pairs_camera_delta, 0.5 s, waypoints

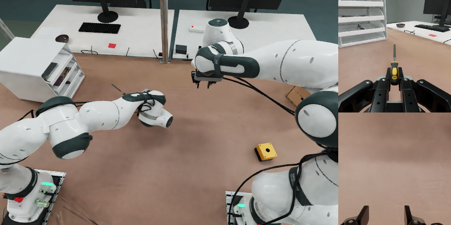R 178 -139 957, 0 54 84, -100 -5 4, 50. L -255 -101 1142, -74 -43 52, 66 -63 41, 15. Camera 989, 0 -54 -84

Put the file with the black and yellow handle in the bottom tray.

R: position x=-3 y=-1 z=+2 rotation rx=-0.3 ry=-0.4 rz=+0.0 grip=-1 | L: position x=-180 y=-38 z=+74 rotation rx=-0.2 ry=-15.5 rz=-24.2 grip=-15
